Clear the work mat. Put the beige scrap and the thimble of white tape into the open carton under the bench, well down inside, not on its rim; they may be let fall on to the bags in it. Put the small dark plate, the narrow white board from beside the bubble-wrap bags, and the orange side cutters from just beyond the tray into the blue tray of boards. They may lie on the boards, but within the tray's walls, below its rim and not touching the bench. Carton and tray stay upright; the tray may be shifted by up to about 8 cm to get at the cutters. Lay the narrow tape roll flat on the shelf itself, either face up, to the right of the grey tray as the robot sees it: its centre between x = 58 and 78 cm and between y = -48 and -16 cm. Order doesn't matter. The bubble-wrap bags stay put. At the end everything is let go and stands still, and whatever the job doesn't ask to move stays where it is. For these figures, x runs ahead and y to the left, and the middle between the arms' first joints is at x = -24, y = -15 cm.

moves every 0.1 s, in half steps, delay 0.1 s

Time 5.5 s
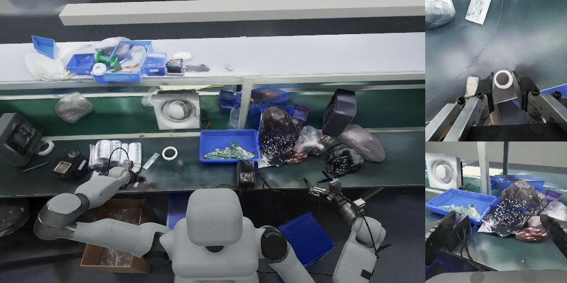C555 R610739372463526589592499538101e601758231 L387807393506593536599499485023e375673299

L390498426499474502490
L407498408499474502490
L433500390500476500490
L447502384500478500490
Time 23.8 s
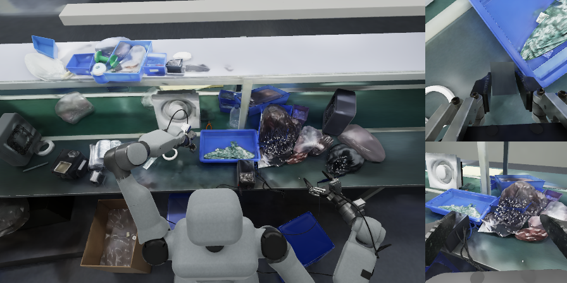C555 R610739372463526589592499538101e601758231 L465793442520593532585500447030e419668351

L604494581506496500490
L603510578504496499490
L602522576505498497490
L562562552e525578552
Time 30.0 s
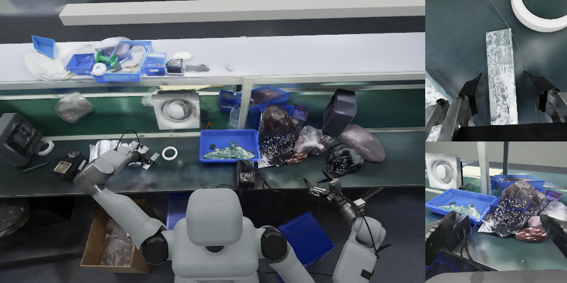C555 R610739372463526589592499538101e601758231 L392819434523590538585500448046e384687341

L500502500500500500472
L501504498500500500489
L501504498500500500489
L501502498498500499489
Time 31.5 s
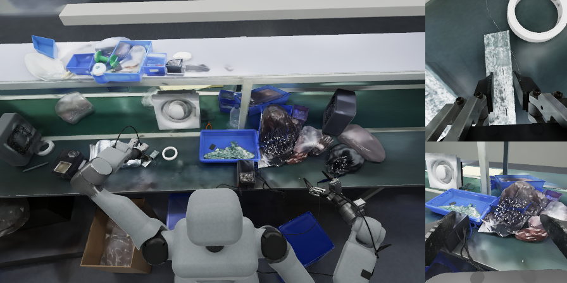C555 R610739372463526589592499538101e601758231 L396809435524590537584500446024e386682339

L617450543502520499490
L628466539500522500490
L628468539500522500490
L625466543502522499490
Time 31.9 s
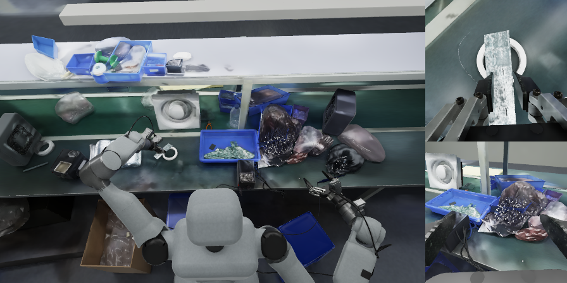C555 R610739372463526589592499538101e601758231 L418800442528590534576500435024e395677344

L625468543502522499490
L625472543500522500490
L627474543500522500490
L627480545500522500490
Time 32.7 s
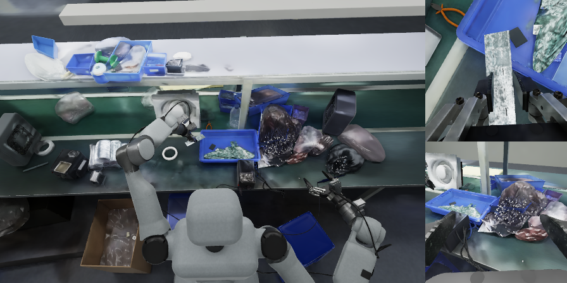C555 R610739372463526589592499538101e601758231 L469793458538590523553500415024e421681362

L628494548502520499490e568560546
L622504546502520499490e568574546
L627510545501522498490
L590554533502514499490
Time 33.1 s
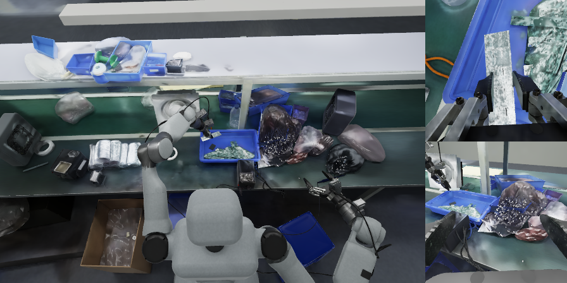C555 R610739372463526589592499538101e601758231 L494794465541590517538500408024e435693371

L551592526502506499490
L514596508e502586521
L514574502
L507544504
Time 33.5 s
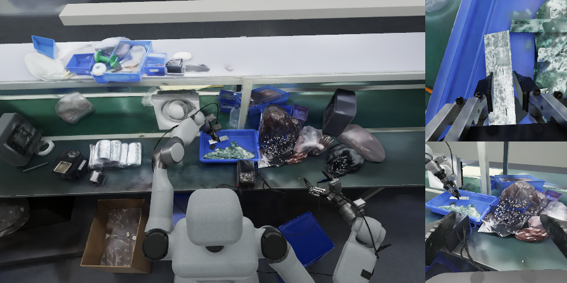C555 R610739372463526589592499538101e601758231 L503811468541590515534500406024e443710377

L503532505
L504514501502500501517
L506500502501500498517
L504494501501500498514
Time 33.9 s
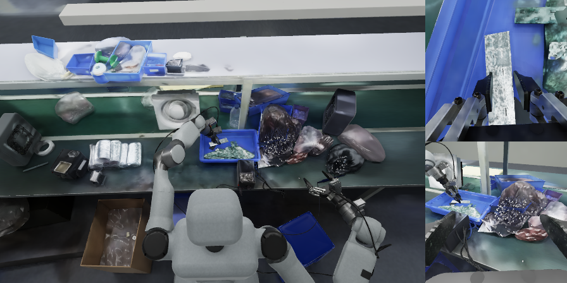C555 R610739372463526589592499538101e601758231 L504817469541590515534500406032e443715378

L501492504
L501494502
L504492501
L501494502
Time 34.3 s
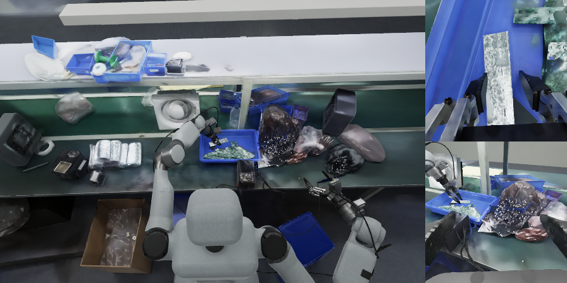C555 R610739372463526589592499538101e601758231 L504817469542590515534500406040e443715378

L501496502
hold
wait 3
L499474502
L496446505
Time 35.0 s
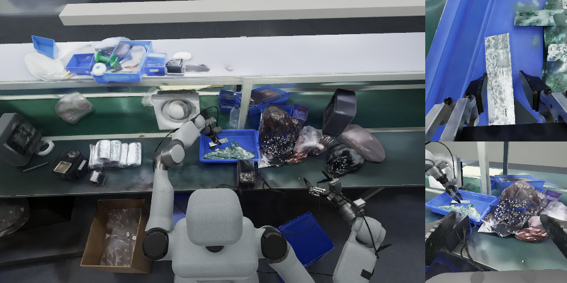C555 R610739372463526589592499538101e601758231 L504816469542590515534500406040e443714378

L491412518
L485394525
L480416536504488499500
L479448540507476498500
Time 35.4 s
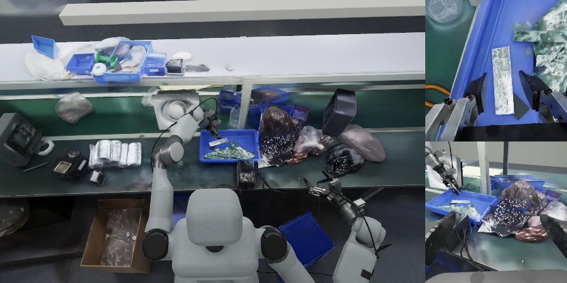C555 R610739372463526589592499538101e601758231 L502799472542589516536500407040e442708376

L476476533505462495500e447474490
L477486531508452494500e435474488
L484488529509450490505
L482498526507450491505
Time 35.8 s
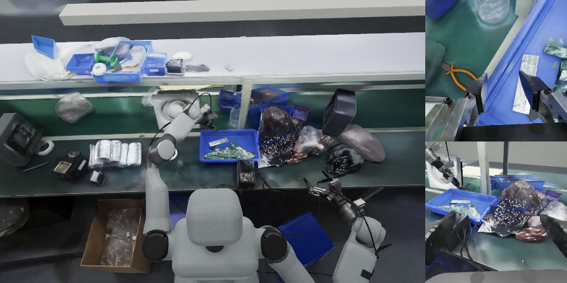C555 R610739372463526589592499538101e601758231 L496793482537586535563504422041e434703375

L478504533507450491505
L477506537508450492500
L478516535508450492500e503512503
L480520534507450491500e515516506
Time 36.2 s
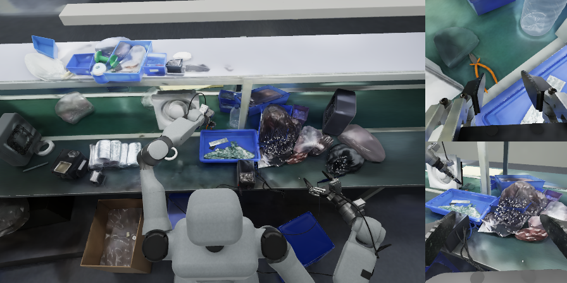C555 R610739372463526589592499538101e601758231 L490792491526581553588504452046e429704374

L478526533508450494500
L485528533508448492500
L489546534501468496507
L493558542494490500507
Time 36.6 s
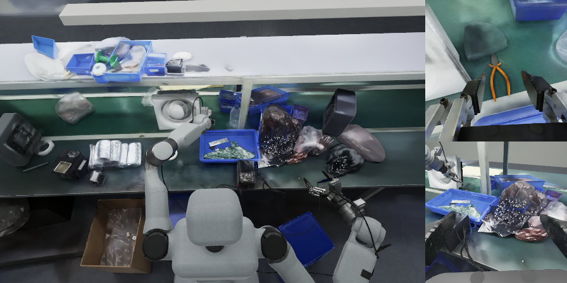C555 R610739372463526589592499538101e601758231 L486797498509577564599500486047e433710376

L484562543494496500507
L483562539496496501500
L491542518
L501520502497496495500
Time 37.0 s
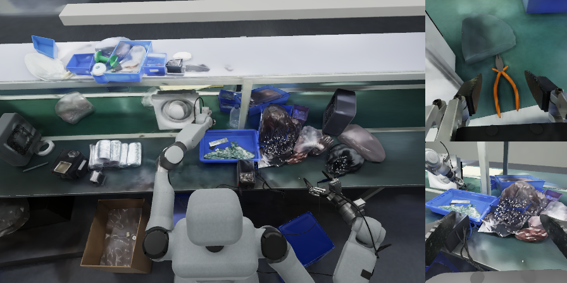C555 R610739372463526589592499538101e601758231 L484808505506579561599501488055e443723378

hold
hold
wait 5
L500516500
L500534500
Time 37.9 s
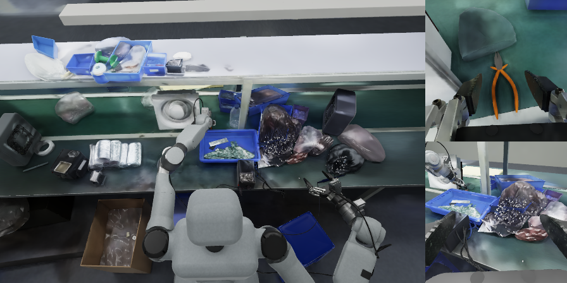C555 R610739372463526589592499538101e601758231 L484809506507579561599500489055e443727378

L501546496498500499500
L504542495
L503530497
L503524497
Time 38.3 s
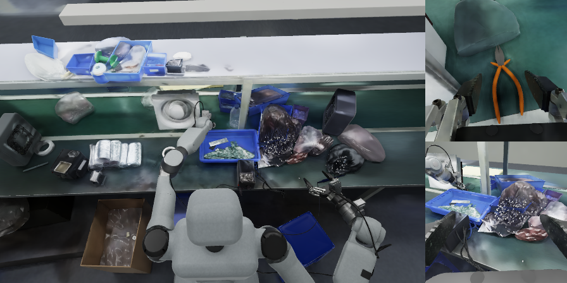C555 R610739372463526589592499538101e601758231 L484816506506579561599501488055e444735378

L502516499
L502514499
L502510499
L502508499
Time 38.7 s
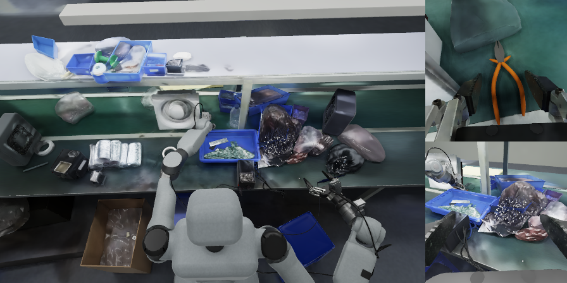C555 R610739372463526589592499538101e601758231 L484819506506579561599501489055e444739377

L502504499498500499463
L502504499498500499463
L502504499498500499473
L501506498498500501486
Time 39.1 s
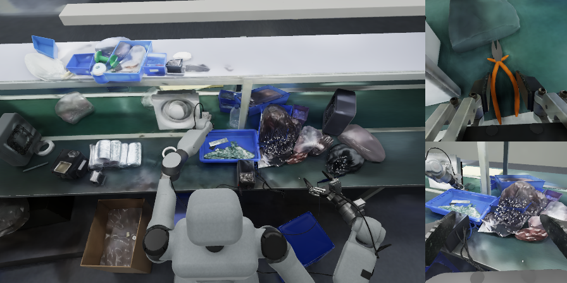C555 R610739372463526589592499538101e601758231 L484819506507579561599501488032e444740377

L501504498498500501486
L500504500498500501486e499494502
L500504500e499492502
L500504500e499490502
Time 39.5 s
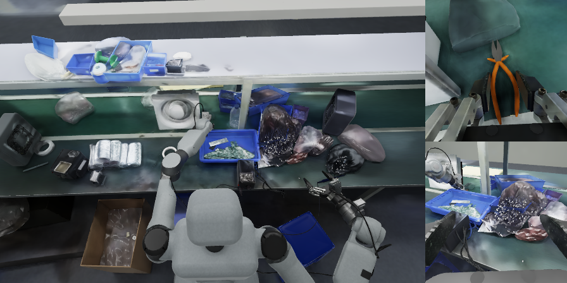C555 R610739372463526589592499538101e601758231 L484819506507579561599501488032e444741377

Le499490502
Le499490502
Le499490502
Le499488502
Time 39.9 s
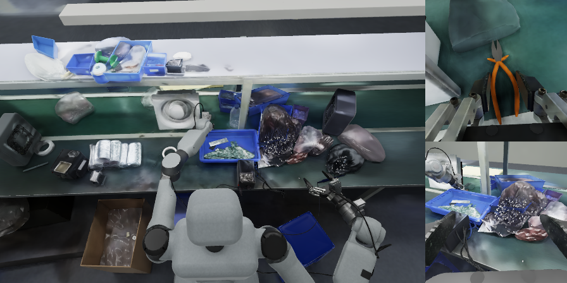C555 R610739372463526589592499538101e601758231 L484819506507579561599501488032e443741377

Le499488502
L501476498
L499452496
L502404499
L505368504e457418507
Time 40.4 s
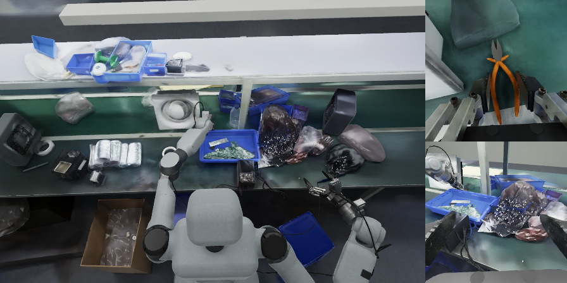C555 R610739372463526589592499538101e601758231 L484815503505581558599502489033e441738377

L518366497507504498490e455410504
L514386487508508502490
L526430468504528501490
L539454457504546499490
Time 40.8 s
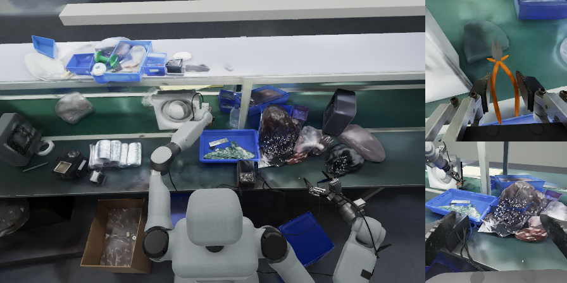C555 R610739372463526589592499538101e601758231 L487795500510580559599500483033e432725377

L534474445504552501490
L538488438503554503490e455436483
L548492432503554503490e475434485
L543490435503554503490
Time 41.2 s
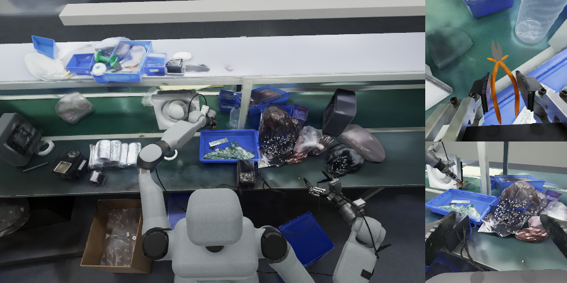C555 R610739372463526589592499538101e601758231 L497793488532580551585499448033e422715375

L538494438504552501490
L539496440504552501490
L538510446502548501490e521470500
L533518457502544499490e530480504
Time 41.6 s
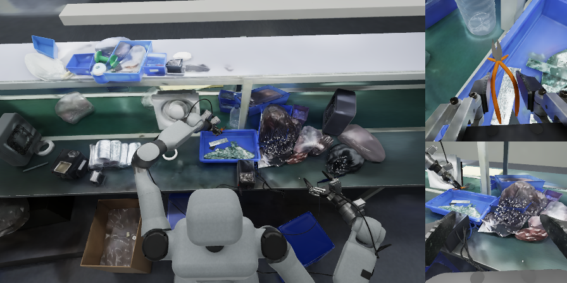C555 R610739372463526589592499538101e601758231 L506794473549580535559499420033e420709373

L512552478503524503490
L504580495503506503490
L504584495
L505568497
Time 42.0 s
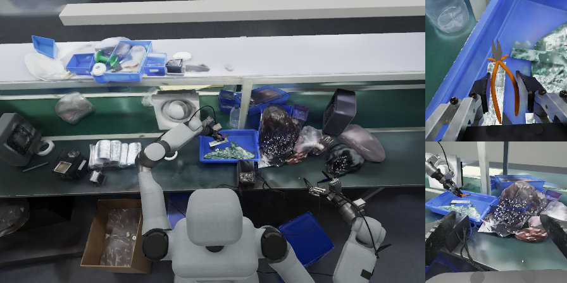C555 R610739372463526589592499538101e601758231 L509807468553580528547500412033e424711375

L500540506
L502528507
L502510507502500499514
L502498507
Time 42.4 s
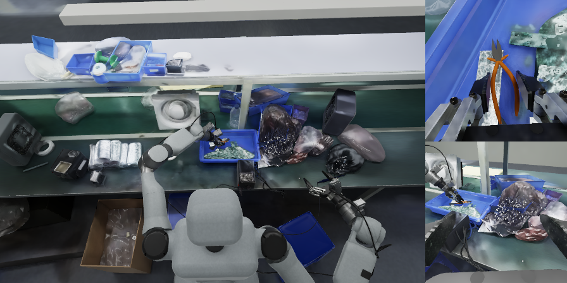C555 R610739372463526589592499538101e601758231 L510816467553580528547500412033e425717376

L500490508
L500490506502500499494
L502490507502500499491
L502492507502500499493
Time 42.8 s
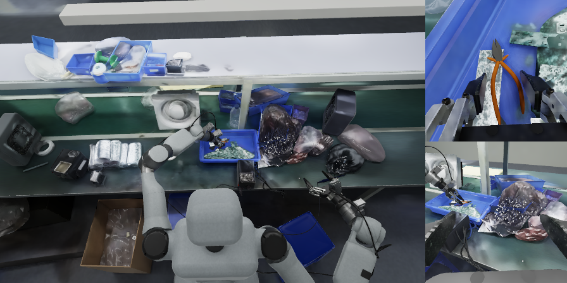C555 R610739372463526589592499538101e601758231 L510817467553580528547500412041e425717376

L501492504
L501494504
L499496502
L499496502
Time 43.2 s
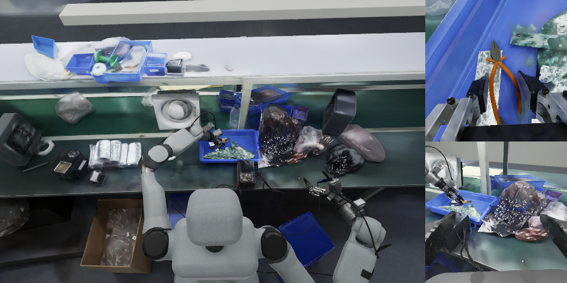C555 R610739372463526589592499538101e601758231 L510816468554580528547500412037e425717376

L499496502502500501517
L502498501500500500517
L501500498500500500512
hold
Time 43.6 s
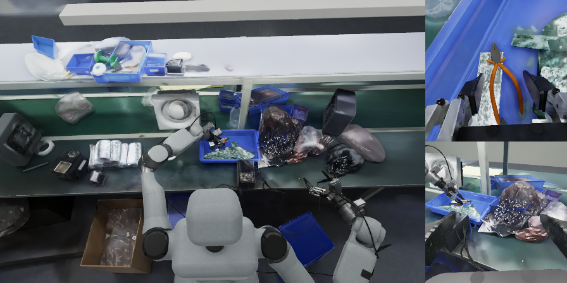C555 R610739372463526589592499538101e601758231 L510816468554579529547501412051e425717376

hold
hold
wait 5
L498476499
L494452498
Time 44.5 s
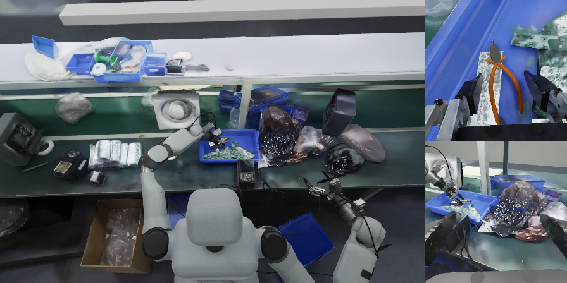C555 R610739372463526589592499538101e601758231 L510815468553580529547501412053e424716375

L484412498
L477390492
L444404485508490494500
L414432474511478489500
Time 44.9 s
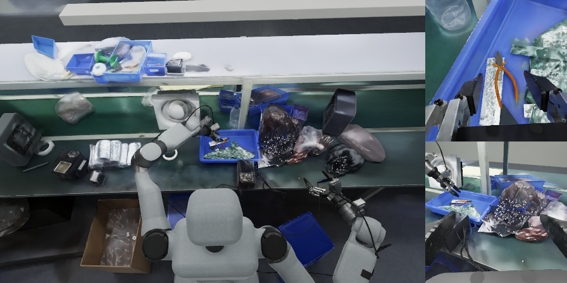C555 R610739372463526589592499538101e601758231 L505799468553579531549502413053e417707371

L390478455509472488495
L395496450512474487495e386482425
L396504449512474485494e397490422
L385510450511472489500
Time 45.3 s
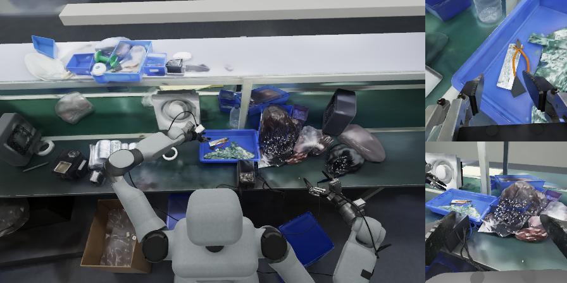C555 R610739372463526589592499538101e601758231 L482792463552569550566505425049e394702357

L387516452511472489495
L390516453512472487500
L390530455512472485494
L391542458512470485500
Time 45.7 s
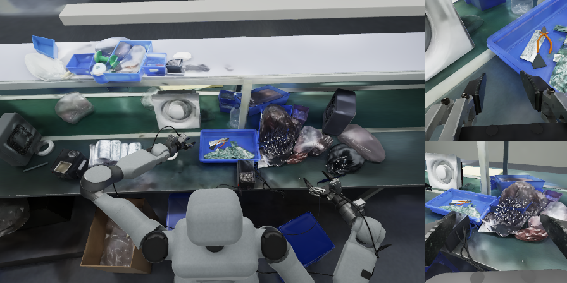C555 R610739372463526589592499538101e601758231 L457793456545558568581506442043e376705341

L396562457510470486495e459532445
L403570459509472488500e474530460
L424564467507478491500
L443554474504484493500
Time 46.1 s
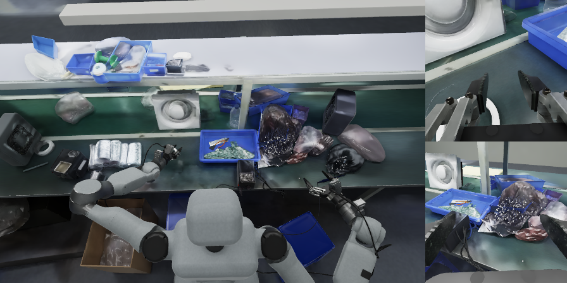C555 R610739372463526589592499538101e601758231 L437802449534547581592502460038e367712329

L475530485503494497500
L490516491
L498504499
hold
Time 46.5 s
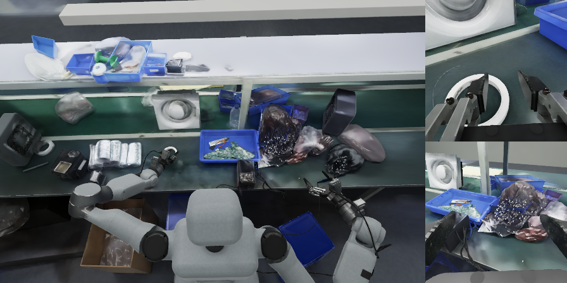C555 R610739372463526589592499538101e601758231 L431807447531545584594500465038e366716327

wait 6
L502516499
L502532499498498499500
L501544498
L499542498
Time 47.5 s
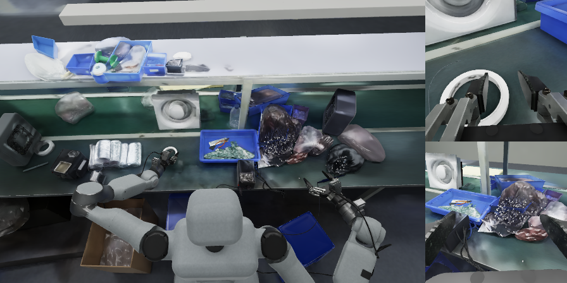C555 R610739372463526589592499538101e601758231 L432811447531545584594500465038e367717329

L498534499
L498526499
L498514501
L499506502
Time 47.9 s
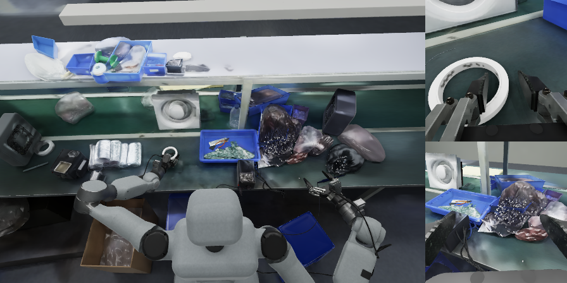C555 R610739372463526589592499538101e601758231 L432817446531545584594500465038e368719332

L499500502500500500462
L500498500500500500462
L500500500500500500473
L501504496499500502486
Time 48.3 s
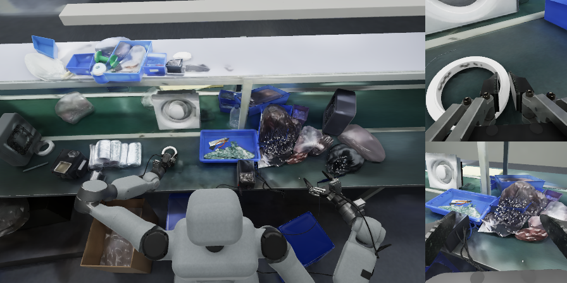C555 R610739372463526589592499538101e601758231 L431817447531545584594500465014e368719333

L501504498500500500486
L501504498500500500486
hold
hold
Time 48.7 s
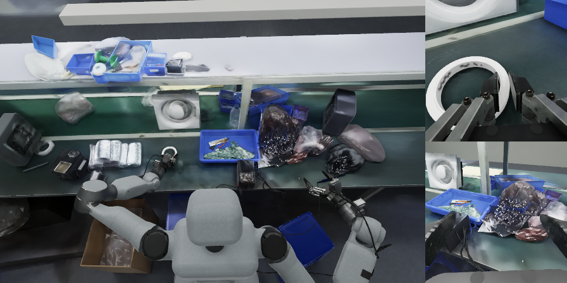C555 R610739372463526589592499538101e601758231 L431817447531545584594501465014e368719332

hold
L501476498
L500450500
L503402505
L508370510
L525356515
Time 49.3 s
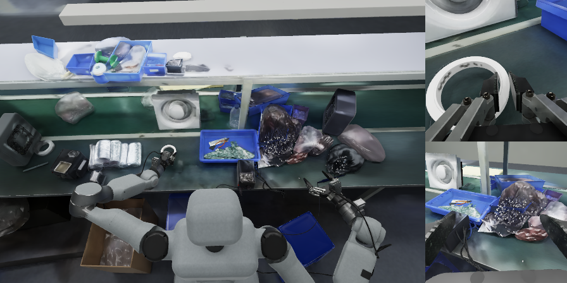C555 R610739372463526589592499538101e601758231 L431807446530547583594501465014e366715327

L540356519505500497490e499450473
L556360522507502498490e509446496
L566368524508504500490
L572376524507502498490
